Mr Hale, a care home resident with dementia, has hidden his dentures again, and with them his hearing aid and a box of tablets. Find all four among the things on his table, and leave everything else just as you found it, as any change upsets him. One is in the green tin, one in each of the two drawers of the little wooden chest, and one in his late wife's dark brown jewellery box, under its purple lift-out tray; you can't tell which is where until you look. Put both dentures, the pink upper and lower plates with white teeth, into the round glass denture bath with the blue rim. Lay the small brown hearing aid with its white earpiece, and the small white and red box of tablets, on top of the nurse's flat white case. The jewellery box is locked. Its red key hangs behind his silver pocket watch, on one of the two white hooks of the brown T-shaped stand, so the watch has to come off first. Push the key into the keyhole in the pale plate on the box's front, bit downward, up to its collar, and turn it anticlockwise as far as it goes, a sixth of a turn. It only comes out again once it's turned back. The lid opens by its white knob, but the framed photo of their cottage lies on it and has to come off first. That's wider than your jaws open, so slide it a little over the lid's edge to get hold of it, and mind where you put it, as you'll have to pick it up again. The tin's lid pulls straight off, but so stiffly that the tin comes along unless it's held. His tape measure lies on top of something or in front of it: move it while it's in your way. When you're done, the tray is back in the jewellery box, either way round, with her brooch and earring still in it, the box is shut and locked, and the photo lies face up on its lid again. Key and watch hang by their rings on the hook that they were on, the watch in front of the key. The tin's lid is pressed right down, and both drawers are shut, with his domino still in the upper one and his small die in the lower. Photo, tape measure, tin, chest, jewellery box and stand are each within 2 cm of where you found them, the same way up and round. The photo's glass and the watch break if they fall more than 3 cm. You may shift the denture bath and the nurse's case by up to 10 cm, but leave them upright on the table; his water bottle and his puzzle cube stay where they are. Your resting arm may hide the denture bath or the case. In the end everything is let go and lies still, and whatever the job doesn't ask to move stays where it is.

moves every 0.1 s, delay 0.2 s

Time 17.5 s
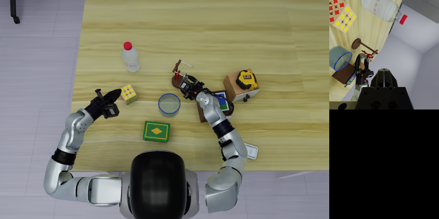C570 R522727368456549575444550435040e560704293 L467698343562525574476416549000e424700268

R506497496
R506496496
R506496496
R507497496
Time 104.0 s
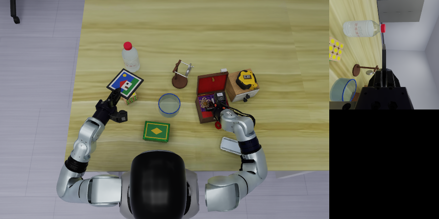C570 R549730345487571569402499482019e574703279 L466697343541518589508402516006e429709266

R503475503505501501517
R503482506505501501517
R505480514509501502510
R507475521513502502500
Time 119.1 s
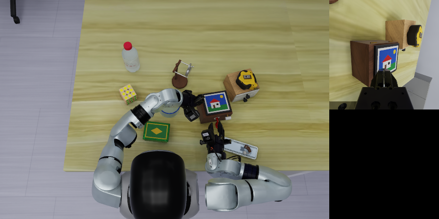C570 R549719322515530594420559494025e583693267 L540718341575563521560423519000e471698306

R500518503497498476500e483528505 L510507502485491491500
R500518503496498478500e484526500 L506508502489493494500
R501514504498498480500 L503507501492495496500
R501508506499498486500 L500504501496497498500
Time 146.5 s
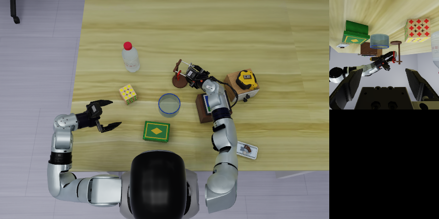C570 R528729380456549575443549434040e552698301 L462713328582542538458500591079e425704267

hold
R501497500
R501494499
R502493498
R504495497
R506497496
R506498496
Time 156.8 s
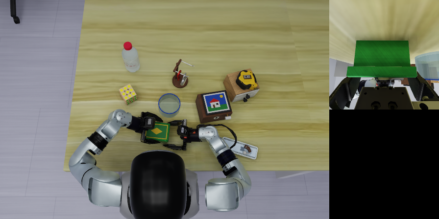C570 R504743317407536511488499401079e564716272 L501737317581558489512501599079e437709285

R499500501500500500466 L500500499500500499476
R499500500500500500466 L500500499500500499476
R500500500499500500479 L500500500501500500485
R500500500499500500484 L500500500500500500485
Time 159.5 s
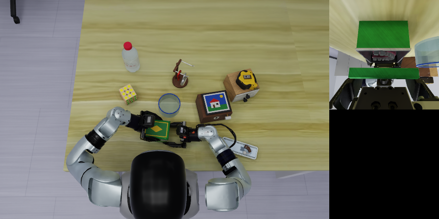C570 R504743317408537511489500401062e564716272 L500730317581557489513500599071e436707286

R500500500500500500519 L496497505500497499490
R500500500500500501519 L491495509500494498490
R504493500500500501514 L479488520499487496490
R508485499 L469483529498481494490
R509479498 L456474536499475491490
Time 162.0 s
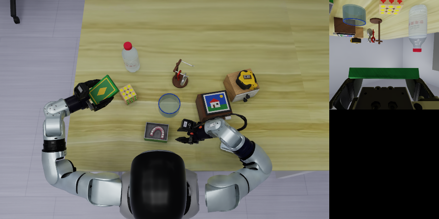C570 R514724311430571509478490403031e575699282 L456698343580526555443500582071e424698276

R498504508506500496500
R498502506503500499500
R499501504
R499500503
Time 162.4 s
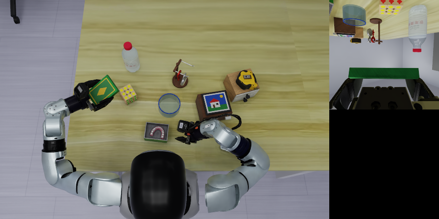C570 R514727313437576513478498402031e574698285 L456698343579526555443500582071e424698275

R500499503
R500499503
R500499503
R500500503
hold
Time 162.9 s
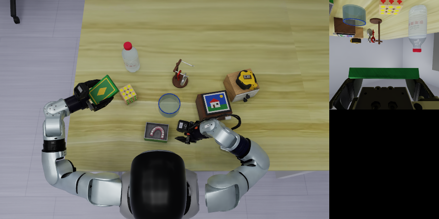C570 R514727314437576514478499403031e574698285 L456698343579526555443500582071e424698275

hold
hold
hold
R495498501501498501495
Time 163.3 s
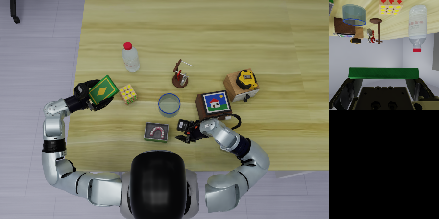C570 R514727314437576514477500403031e573698285 L456698343579526555443500582071e424698275

R491496503502496502495
R481493505505490503500
R474491507506485504500
R468491506509479503500
R467493504510476502500
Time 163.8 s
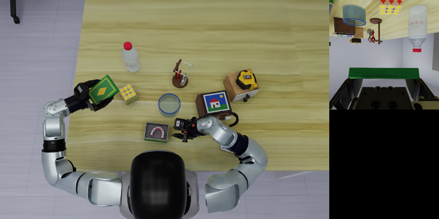C570 R510724316434574512485504401027e572698288 L456698343579526555443500582071e424698275

R469496500512473498500
R473499498513471495500
R479504497514470491500
R484508497514470488500
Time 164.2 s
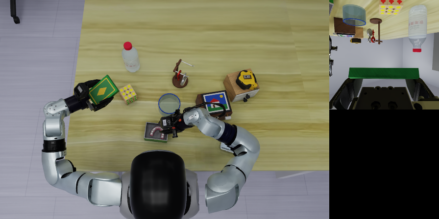C570 R498721317431572501516517403027e565694296 L456698343579526555443500582071e424698275

R491511499515471485500
R496512500515472483500
R502512503515475482500
R505511505514478482500
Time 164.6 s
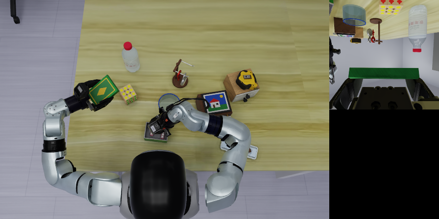C570 R491723316447584490558527423027e556687303 L456698343579526555443500582071e424698275

R507509507512483484500
R506507507510486487500
R505504506507491491500
R503501504505495494500
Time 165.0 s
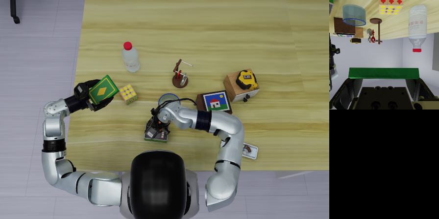C570 R493727317468594493579522443027e550683306 L456698343579526555443500582071e424698275

R501499503502498498500
R500499502
R499498502
R500498502
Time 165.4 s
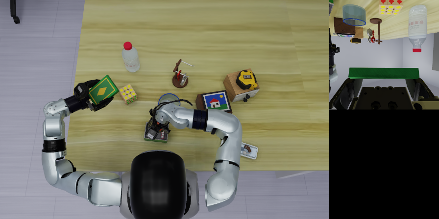C570 R494728318473596494583520448027e548681307 L456698343579526555443500582071e424698275

R500498502
R500498501
R499498501
R499498501
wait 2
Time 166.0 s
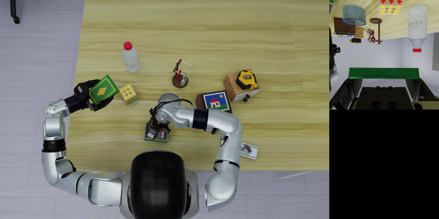C570 R494727318473596494583520448027e548681307 L456698343579526555443500582071e424698275

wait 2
R499507500
R498513500
R498519499
R498521498
R498521498
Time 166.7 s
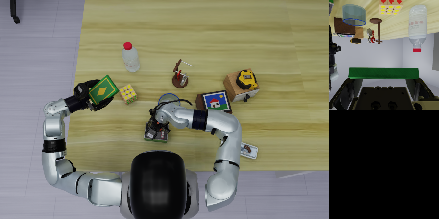C570 R493730318473596494583520447027e548683307 L456698343579526555443500582071e424698275

R498521499
R499515499
R500508499
R500504498
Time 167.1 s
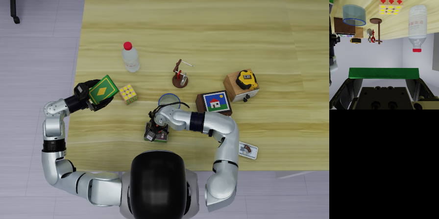C570 R493736318473596494583520447027e547686306 L456698343579526555443500582071e424698275

R500503497
R500503497
R500503497
R500502498
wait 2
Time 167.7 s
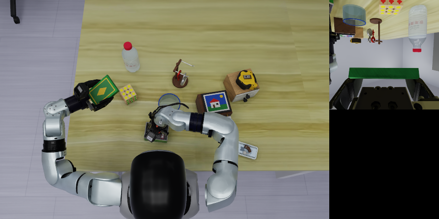C570 R493737318473596494583520448027e547686306 L456698343579526555443500582071e424698275

R500501500500500500474
R500501500500500500474
R500500500500500500487
R500500500500500500491
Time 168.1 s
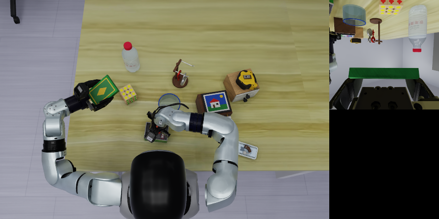C570 R493737318473596494583520448010e547686306 L456698343579526555443500582071e424698275

R500500500500500500491
R500500500500500500491
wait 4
R500493500
R500485500
R499478500
R499475501
R501481506501504500491
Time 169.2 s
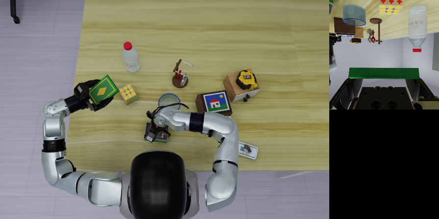C570 R493735318473596495583520448010e547686306 L456698343579526555443500582071e424698275

R504487512501507500491
R509488527503516499491
R513485540504523499491
R517483549504532500491
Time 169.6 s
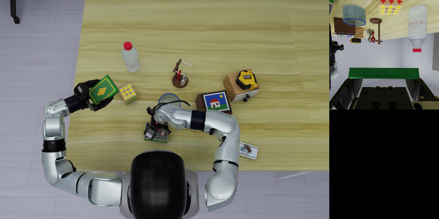C570 R494729321474597498580520443010e547682307 L456698343579526555443500582071e424698275

R520483551504536501491
R521487547502538502491
R520491544501538502491
R516498535499536503491
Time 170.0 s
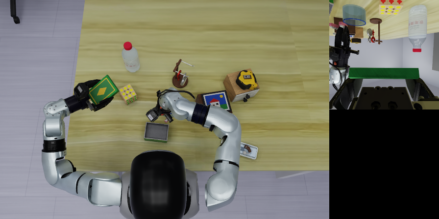C570 R500726335477597511557522421010e547680307 L456698343579526555443500582071e424698275

R514501528499534503491
R511503519498528503491
R508506512497524503491
R505505507498516503491
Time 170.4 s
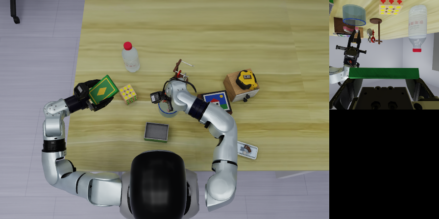C570 R505726347481596519519523405010e544681308 L456698343579526555443500582071e424698275

R503502505498511502491
R502499503499505501491
R501499502
R500497501
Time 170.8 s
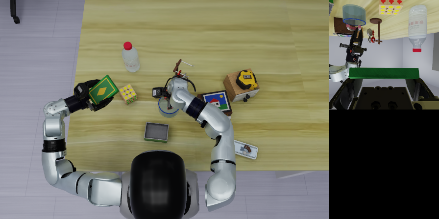C570 R507728349482596520501520402010e542682308 L456698343579526555443500582071e424698275

R500497501
R500497501
R500497501
R500498501
hold
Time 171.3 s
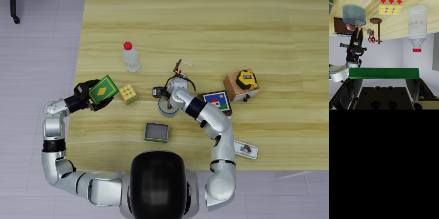C570 R507728349482596520500520402010e542682308 L456698343579526555443500582071e424698275

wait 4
R500507500
R500514500
R500520500
R499522499
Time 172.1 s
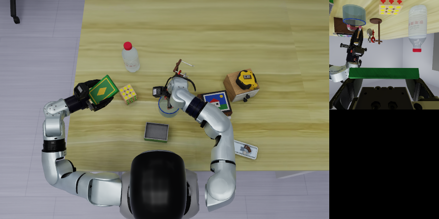C570 R507728349482596520499520402010e542682308 L456698343579526555443500582071e424698275

R500522500
R500522500
R501519500
R501517500
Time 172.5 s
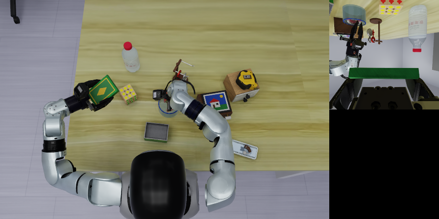C570 R507735349481596520499520402010e541686307 L456698343579526555443500582071e424698275

R501511500
R501507499
R501504499
R501504499
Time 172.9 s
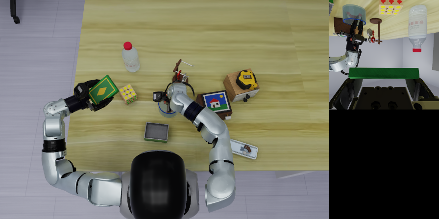C570 R507739349481596520498520402010e540688306 L456698343579526555443500582071e424698275

R501504499
R501504499
R501503499
R500502499
hold
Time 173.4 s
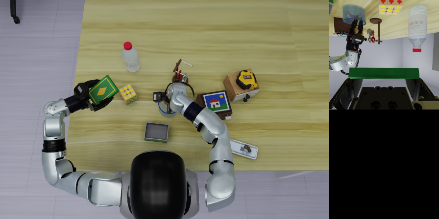C570 R507740349481596520499520402010e540689306 L456698343579526555443500582071e424698275

hold
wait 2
R500500500500500500514 L502502499500501501490
R500500500500500500509 L505504499500502502490
R500492499500500500506 L508506498499503502490
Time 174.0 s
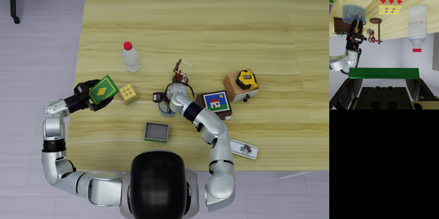C570 R507740349482596520499520402012e540689306 L456698343579526555443500582071e424698275

R501483499 L509508497499504503490
R500476499 L514510496498507504490
R500474499 L518513494498509505490
R499474499 L521516493498511505490
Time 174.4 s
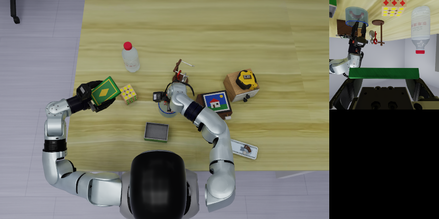C570 R508736349483596521500521402019e541687307 L458699342581529551447499585071e424698276

R499474498 L522517491498511505490
R501478498499501501540 L523517490498513506490
R503481498498501500540 L524518488498514507490
R509470501497504502540 L525519487498514507490
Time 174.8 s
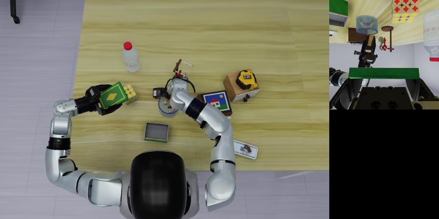C570 R508728349483596521500521402032e542682308 L465705339585535540458499591071e425699277

R516458504496507503529 L525520485498514507490
R525450512498515512517 L524520484498515507490
R528448518500521521506 L523519483498516507490
R534455525504526526500 L521518483498515506490
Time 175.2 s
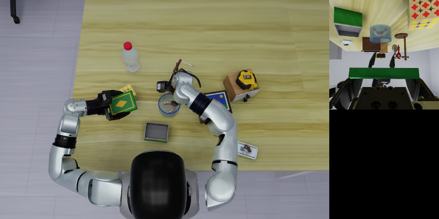C570 R514716351482596520492519402079e546676307 L473711334587542525474498596071e426700279

R534461527507527527500 L520517482498514506490
R541471528509528526500 L518516482499514506490
R547477527509530524500 L517515483499514505490
R555483525509532521500 L514514485499512505490
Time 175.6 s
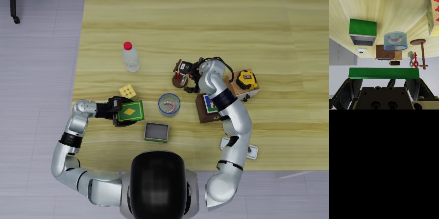C570 R527704359466588534459519411079e555673305 L478716329587548511488499599071e427700280

R561487522509533520500 L512512486499511504490
R568496516507534517500 L511510487499510504490
R570501511506534515500 L510509488499509503490e500496504
R566507504504532512500 L508507490500507502490e499495503
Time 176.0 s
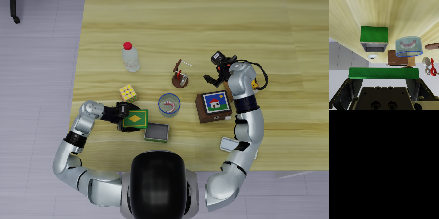C570 R552701366468574560420513441079e565677300 L482721323585553497503500600071e428701282

R562512499502530510500 L507505492500506501490
R549513496500524508500 L507502493499505500490
R539513494499519506500 L505502495499504500490
R525509495499512504500 L504501496
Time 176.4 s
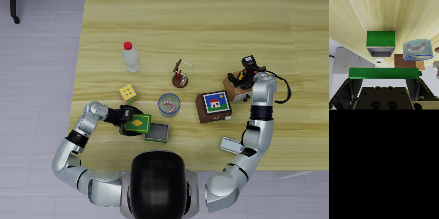C570 R574707366485570570403505475079e570682296 L484723320582556492510500600071e428700282

R516506496500508503500 L503500498
R508501498500504502500 L503500499
R504498499 L503500499
R502496500 L503500499e499496502
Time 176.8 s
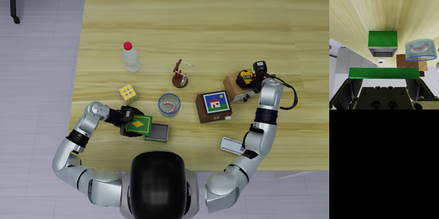C570 R581710364491571570401501486079e571683295 L484724319582556490511501599071e428700283

R501496500 Le498496501
R501496500
R501495500
R499496500
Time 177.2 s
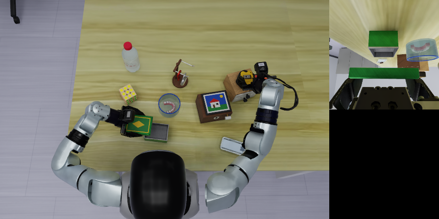C570 R582711364492571570401500488079e572683295 L485724319582556489513500599071e428699283

R499497501
R499499500
hold
hold
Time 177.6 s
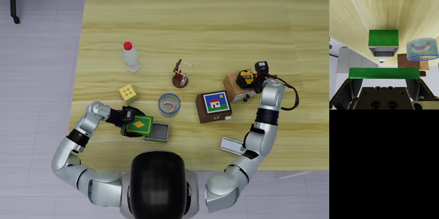C570 R582710364492570570401501487079e572683294 L485724319582556489513501599071e428699283

hold
hold
hold
hold
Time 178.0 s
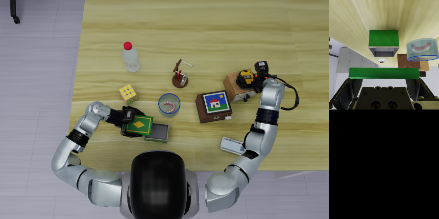C570 R581710364491570570401501487079e572683294 L485724319582556489512501599071e428699283

hold
L511506500
L522513499
L530518498
L530520498
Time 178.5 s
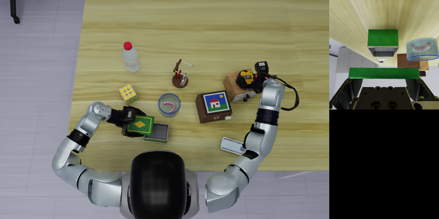C570 R581710364491570570401501487079e572683294 L487724319583555489512501599071e429700283

L527520498
L524519498
L514517498
L506515499
